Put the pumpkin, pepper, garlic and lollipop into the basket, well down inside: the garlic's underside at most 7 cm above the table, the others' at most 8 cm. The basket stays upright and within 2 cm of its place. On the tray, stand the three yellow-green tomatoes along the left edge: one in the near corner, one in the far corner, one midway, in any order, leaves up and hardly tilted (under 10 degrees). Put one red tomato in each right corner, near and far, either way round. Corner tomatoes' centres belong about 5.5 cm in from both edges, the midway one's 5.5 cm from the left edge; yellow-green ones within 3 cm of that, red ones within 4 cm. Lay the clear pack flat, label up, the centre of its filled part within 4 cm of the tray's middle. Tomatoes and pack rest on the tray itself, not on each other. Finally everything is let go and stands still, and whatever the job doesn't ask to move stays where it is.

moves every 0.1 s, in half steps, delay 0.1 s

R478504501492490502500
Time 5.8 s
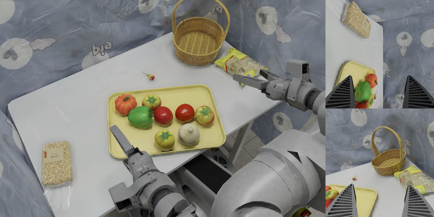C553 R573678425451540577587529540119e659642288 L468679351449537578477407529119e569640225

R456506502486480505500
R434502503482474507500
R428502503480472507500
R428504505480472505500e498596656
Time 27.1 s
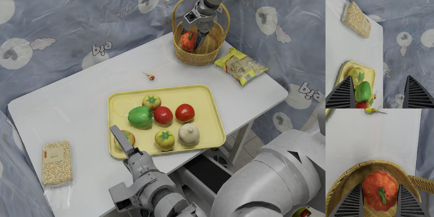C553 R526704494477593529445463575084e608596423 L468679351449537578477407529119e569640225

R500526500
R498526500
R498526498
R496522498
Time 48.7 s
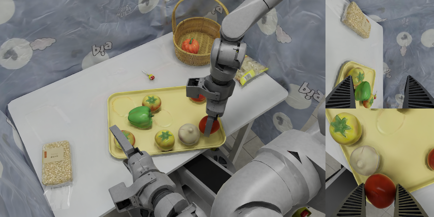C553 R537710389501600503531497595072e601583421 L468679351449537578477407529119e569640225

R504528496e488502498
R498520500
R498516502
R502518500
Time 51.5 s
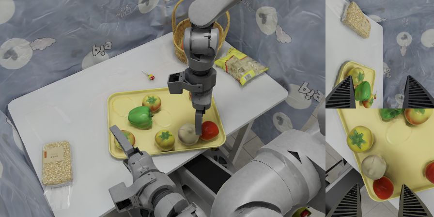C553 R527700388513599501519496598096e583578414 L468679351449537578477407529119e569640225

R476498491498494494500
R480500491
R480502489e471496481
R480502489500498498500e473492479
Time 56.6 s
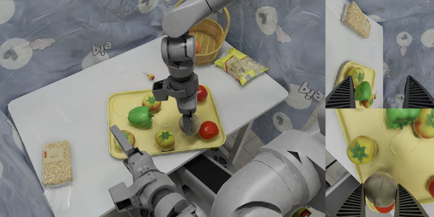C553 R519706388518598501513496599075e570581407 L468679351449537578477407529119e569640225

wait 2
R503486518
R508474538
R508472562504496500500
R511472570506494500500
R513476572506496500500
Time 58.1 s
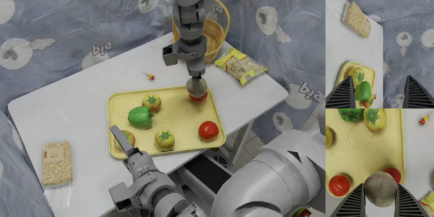C553 R528694425518597514502486599075e580579413 L468679351449537578477407529119e569640225

R515492573506494500500
R519494567506494500500e516488503
R521496567506496500500e514478499
R511490574508494502500
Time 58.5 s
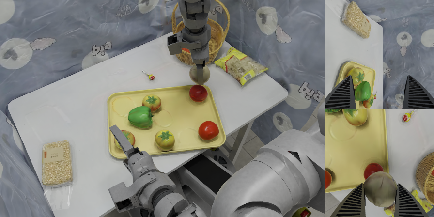C553 R531693437518597518499482598075e583578414 L468679351449537578477407529119e569640225

R513490574508494502500
R517492573506494500500
R517494571506494500500e510476496
R515494573508494502500e510474494
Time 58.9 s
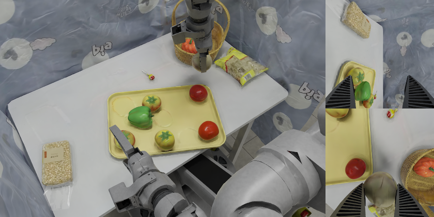C553 R535691451517596523494478597075e587575415 L468679351449537578477407529119e569640225

R505486576510492504500
R511488576508494502500
R515492575506494502500
R515494575508494502500
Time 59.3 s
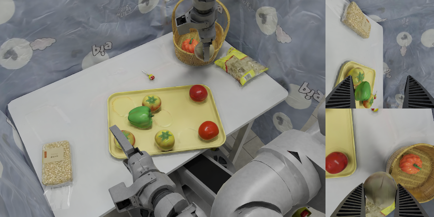C553 R537689465515595529490473596074e589573415 L468679351449537578477407529119e569640225

R517494575508494502500
R517496575506494502500
R519498575506494502500
R519508571506494500500
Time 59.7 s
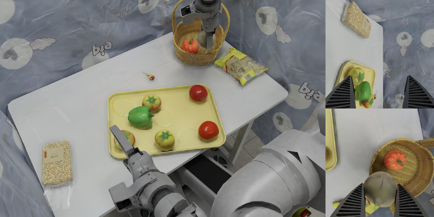C553 R540687480513593534486468594074e592573416 L468679351449537578477407529119e569640225

R521518567506494500500
R520536559506494500500
R520552553
R518564547
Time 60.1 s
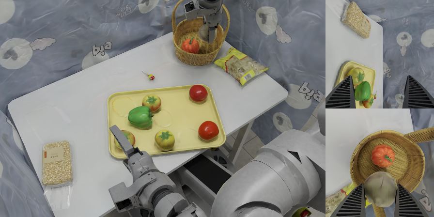C553 R543691493511592538483464592074e594578418 L468679351449537578477407529119e569640225

R518570541e503568516
R513548521e506544510
R512546512
R507546518
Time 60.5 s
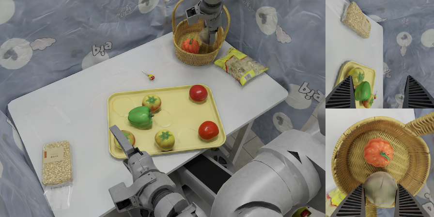C553 R546701500511592539483463591074e594588420 L468679351449537578477407529119e569640225

R509548518
R506532510
R504526508
R504526510
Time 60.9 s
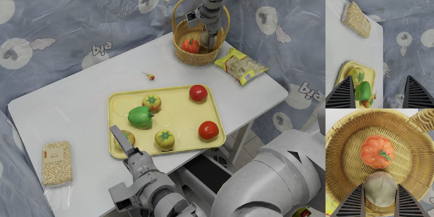C553 R547707503511592538483464592074e593594421 L468679351449537578477407529119e569640225

R506528508
R506524506
R504518506
R504516506
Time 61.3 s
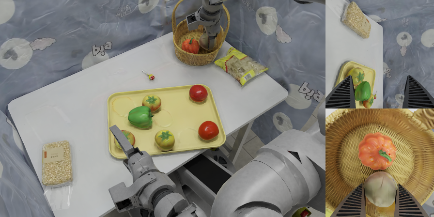C553 R547711504511592538483464592074e592598421 L468679351449537578477407529119e569640225

R504516506
R504518506
R504518506
R504512504
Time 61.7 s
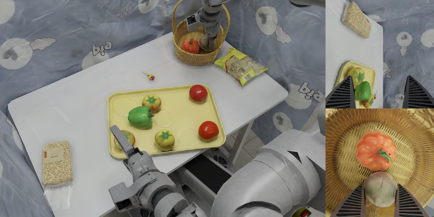C553 R547713505511592538483464592074e592600421 L468679351449537578477407529119e569640225

R504508502502498500517
R504508500502498500517
R504504498500498500510
hold
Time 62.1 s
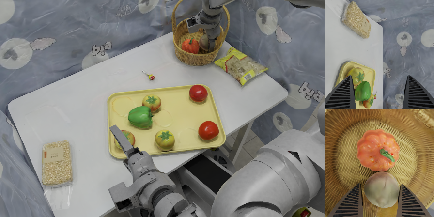C553 R548715505511592539482463591089e592601421 L468679351449537578477407529119e569640225

hold
hold
hold
hold
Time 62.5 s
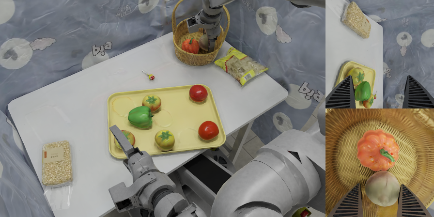C553 R548714505510592539482463591090e592600421 L468679351449537578477407529119e569640225

hold
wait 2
R494476490
R487452479
R471428469502498498500
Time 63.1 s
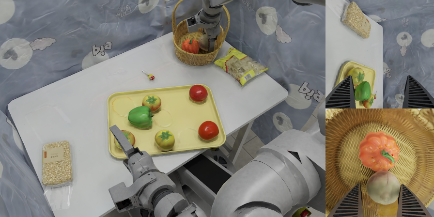C553 R547712503510592539481463591090e592598421 L468679351449537578477407529119e569640225

R452418462502496496500
R442428460502496496500
R442444462502496498500
R444458458498494498500
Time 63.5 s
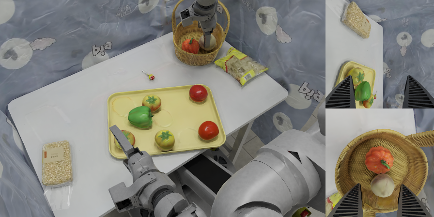C553 R538697496512591541478462590090e588587419 L468679351449537578477407529119e569640225

R444462454492492498500
R446470450486490499500e478498491
R444474450482490501500e480506493
R454492442478490503500
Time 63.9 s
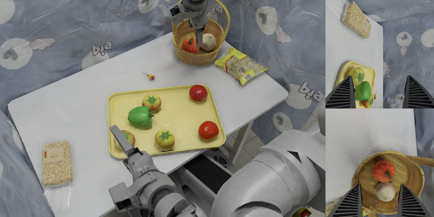C553 R528690486511594533472471592090e584585416 L468679351449537578477407529119e569640225

R453502438476486503500
R455506436480486505500
R455510436484486507500
R459514430486486509500
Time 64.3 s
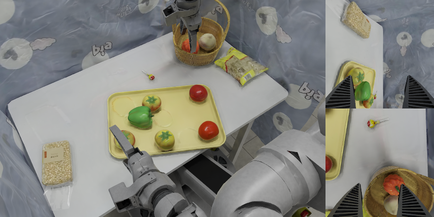C553 R520691474505598521464483592090e583584416 L468679351449537578477407529119e569640225

R459512432488486510500
R461512434490486512500
R461512436492486512500
R463512433492488512500
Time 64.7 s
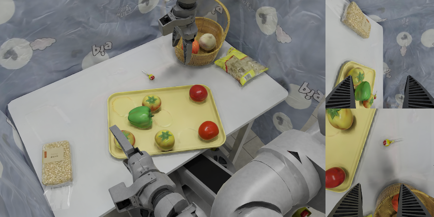C553 R514694462497599515457485589090e586582417 L468679351449537578477407529119e569640225

R463512433492488512500e528506511
R463514433490488512500e527514513
R473522437490492512500
R469522433488494512500
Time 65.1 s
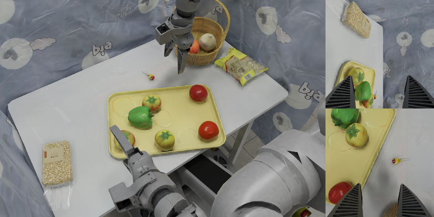C553 R506696450487599510451485586090e590583418 L468679351449537578477407529119e569640225

R465518429484494511500
R463518431484494511500
R461520432484494511500
R465518435484496509500
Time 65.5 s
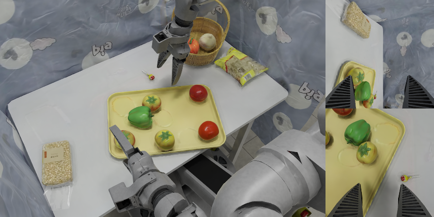C553 R499699437479598500448489585090e592585419 L468679351449537578477407529119e569640225

R472516445484498507500
R476512455486500507500e502534506
R485508475492500504500e504526504
R497512480492500500500
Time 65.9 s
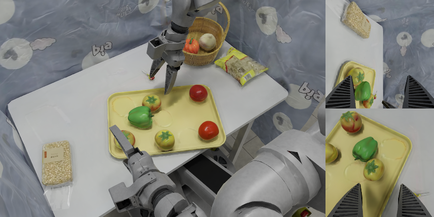C553 R493700428474596491447493585090e592590420 L468679351449537578477407529119e569640225

R493508476492500500500
R487506477492500504500
R487504477494500504500
R489504482
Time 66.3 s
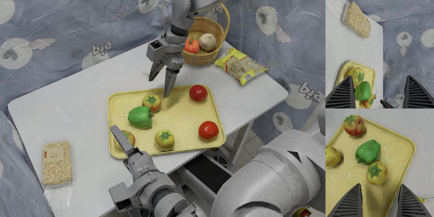C553 R492702425473595488447496585090e592592420 L468679351449537578477407529119e569640225

R491504482494500500500
R491504482494500500500
R489502484494500502500
R489502482
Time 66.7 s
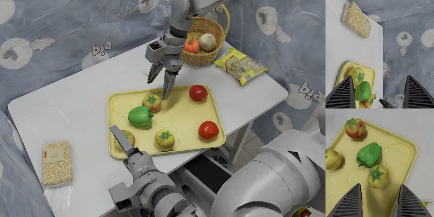C553 R491702423472595485447497585090e591593420 L468679351449537578477407529119e569640225

R494502488
R496502492
R496500494
R496500494
R496500494
R496500494
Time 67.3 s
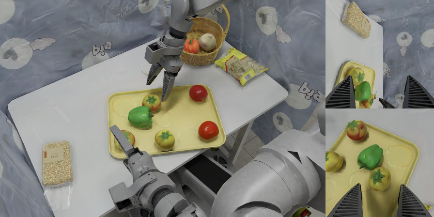C553 R490702421471594484447498585090e591594420 L468679351449537578477407529119e569640225

hold
hold
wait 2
R496518496
R490534492
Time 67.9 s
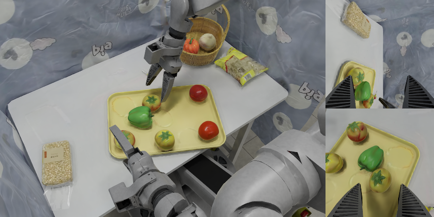C553 R490703421471594484447498585090e591595420 L468679351449537578477407529119e569640225

R487548486
R483552485
R483550485
R485544485
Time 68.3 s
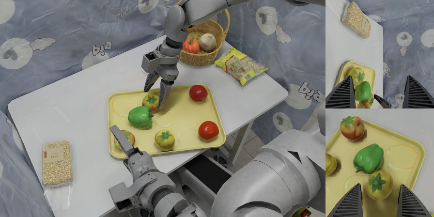C553 R487712419471594484448499585090e588600419 L468679351449537578477407529119e569640225

R492526490500498502495
R498510496500498502495e502516500
R500500500500500500492
R506504498498500498492
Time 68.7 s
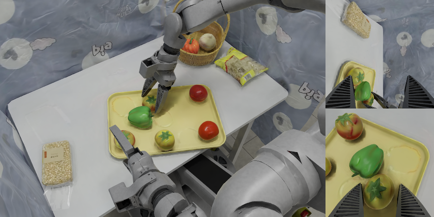C553 R485716418470594484447498585083e586604419 L468679351449537578477407529119e569640225

R504502498498498498492
R500500500500498500492
R502502500500500500492
R502502498500500500492
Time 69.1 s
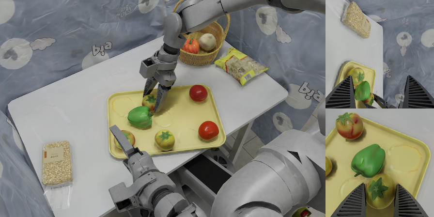C553 R485716418471594483447499585071e586605419 L468679351449537578477407529119e569640225

R502502498500500500495
R502500498500500500495
R502484500500500500506
R502466500
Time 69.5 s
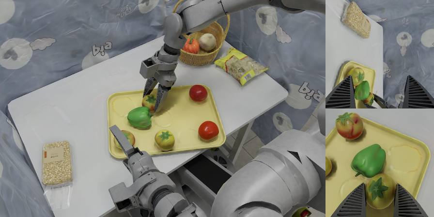C553 R486716418470594483447498585071e586604419 L468679351449537578477407529119e569640225

R492450502500504498500
R482442503500508500500
R486462503500506500500
R494484504
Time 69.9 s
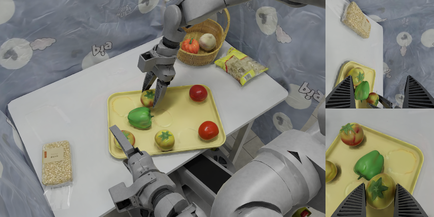C553 R484708417470594484450499587071e586600419 L468679351449537578477407529119e569640225

R498494502
R498494502
R498494502
R498494502
R498496502
hold
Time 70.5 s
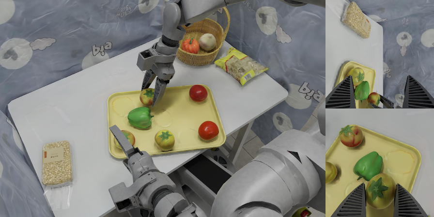C553 R484707418470594484450499587071e586599419 L468679351449537578477407529119e569640225

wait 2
R486490501500512500500
R472484503500522500500
R466484509502528500500
R464488509502534500500
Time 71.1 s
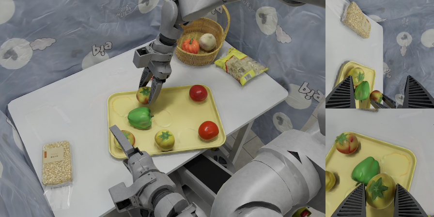C553 R479704418468594487460499592071e583599418 L468679351449537578477407529119e569640225

R464494507500534498500
R466498505500534498500
R464500505500534498500
R466504503500534498500
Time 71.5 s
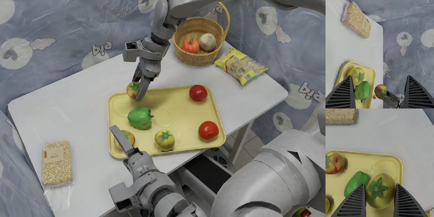C553 R470700421466594496484499599071e577601414 L468679351449537578477407529119e569640225

R464508503500534498500
R464514503500534498500e453542464
R466524503500534498500e454548460
R474538499500534496500
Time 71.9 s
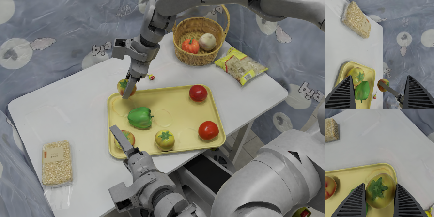C553 R461699423465594505510499599071e568606409 L468679351449537578477407529119e569640225

R482550497500528496500
R488552494500522498500
R492546496500516500500
R494538496498508500500
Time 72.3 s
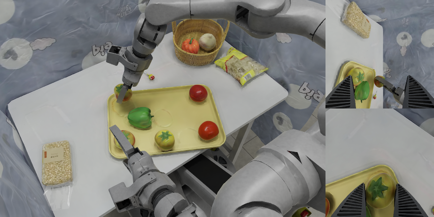C553 R458707423468594511528498596071e562614402 L468679351449537578477407529119e569640225

R498532498
R500528500
R502524502
R504522502
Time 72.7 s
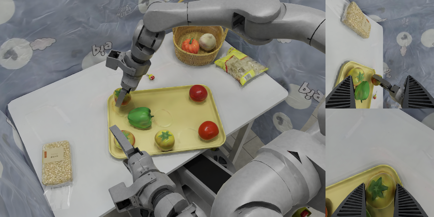C553 R457711423468594511531500595071e560617399 L468679351449537578477407529119e569640225

R504522504
R504522504
R502520504
R502518502
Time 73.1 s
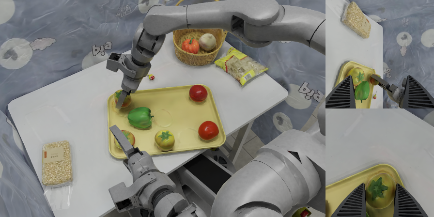C553 R457714423468594511531500595071e560618399 L468679351449537578477407529119e569640225

R504514502502500500517
R504510504502500500517
R504508502500500500511
R502506500
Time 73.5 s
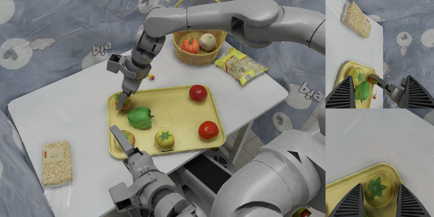C553 R457715423468594511531499595086e560619399 L468679351449537578477407529119e569640225

R502506500
R502506500
R502504500
hold
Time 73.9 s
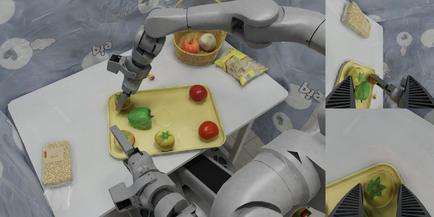C553 R457715423468594511531499595087e561619399 L468679351449537578477407529119e569640225

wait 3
R508476498
R518452495
R528430491502500504500
R540424488504500508500
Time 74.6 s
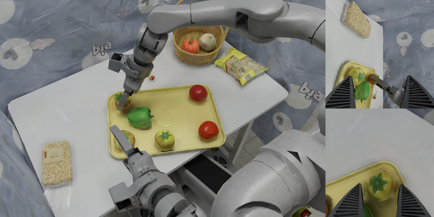C553 R460711421468594511531499595087e565617404 L468679351449537578477407529119e569640225

R545440480504502510507
R547456476502502512507
R549474466502500512508e588522539
R553488462502500512506e583528529
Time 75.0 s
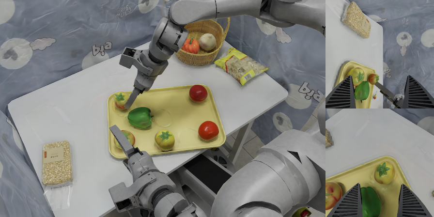C553 R469700415462591514531498595093e581616415 L468679351449537578477407529119e569640225

R535500473500502506500
R527498477500502506500
R527498473500500508500
R529500473500500508500
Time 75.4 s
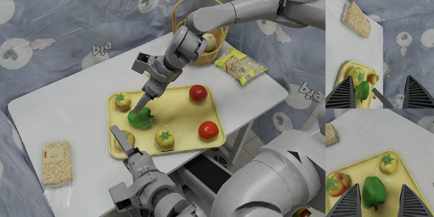C553 R477700408457589514531499595097e593619419 L468679351449537578477407529119e569640225

R518496489e528488509
R512498490e516480509
R508494492
R508496490502500504500
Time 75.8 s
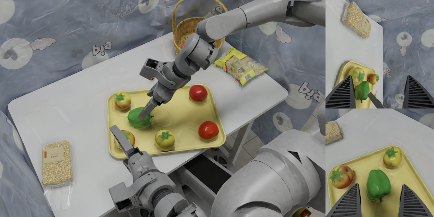C553 R480701405455588515531500595097e598619420 L468679351449537578477407529119e569640225

R510500494
R510504494e508482506
R508504496e506478506
R500490496
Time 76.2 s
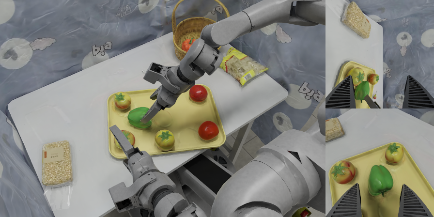C553 R483702403454588516531499595097e600619421 L468679351449537578477407529119e569640225

R502494494
R506498496
Re504484504
Re502484504
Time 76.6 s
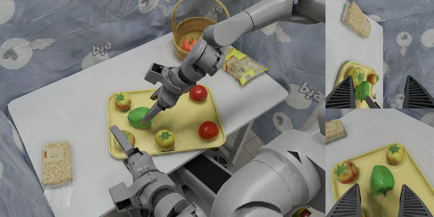C553 R484702401454587516531499595097e601617421 L468679351449537578477407529119e569640225

R492490504
R494494500
R496496500
R498496502
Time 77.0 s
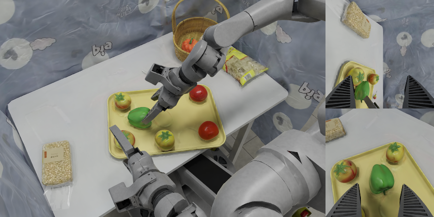C553 R484702401454587516531499595097e601616421 L468679351449537578477407529119e569640225

R498496502
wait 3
R488518502
R478538507
R474556507
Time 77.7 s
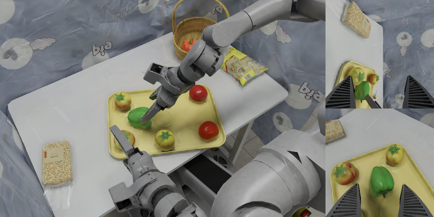C553 R482703402453587516531499595097e599617421 L468679351449537578477407529119e569640225

R474562505
R474558503
R478550501
R488534498
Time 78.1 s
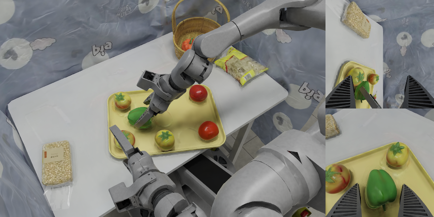C553 R476713404453587516531499595097e595621419 L468679351449537578477407529119e569640225

R498518498500500500495
R502508498500500500495
R504506498500500500492
R504506498500500500492
